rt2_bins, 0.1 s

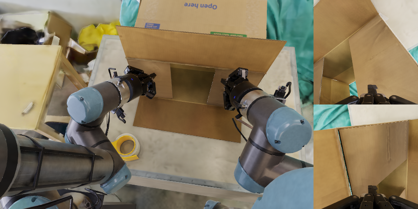R 450 -142 266, 70 26 -66, -71 16 -69, 0. L 462 94 241, 68 -35 -65, 60 77 22, 0. Camera 86 -29 889, 39 13 -91, 14 -99 -8

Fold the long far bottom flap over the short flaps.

0 127 128 137 129 139 130 255 130 141 125 124 130 116 255
